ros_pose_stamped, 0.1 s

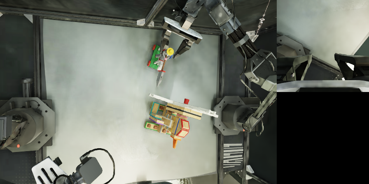R 278 -63 134, -68 22 -70, 30 95 0, 53. L -110 303 198, -5 -2 -100, -85 -52 5, 50. Camera 144 198 711, -3 -24 -97, 1 -97 24
right_pose: {position: {x: 0.2775, y: -0.0629, z: 0.1342}, orientation: {x: -0.142, y: -0.912, z: -0.059, w: 0.381}}
right_gripper: {position: 0.0530}
left_pose: {position: {x: -0.1102, y: 0.3035, z: 0.1981}, orientation: {x: 0.871, y: -0.491, z: -0.020, w: 0.020}}
left_gripper: {position: 0.0497}

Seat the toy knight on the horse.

right_pose: {position: {x: 0.2794, y: -0.0637, z: 0.1361}, orientation: {x: -0.142, y: -0.911, z: -0.058, w: 0.381}}
right_gripper: {position: 0.0542}
left_pose: {position: {x: -0.1104, y: 0.3035, z: 0.1981}, orientation: {x: 0.871, y: -0.491, z: -0.019, w: 0.021}}
left_gripper: {position: 0.0501}
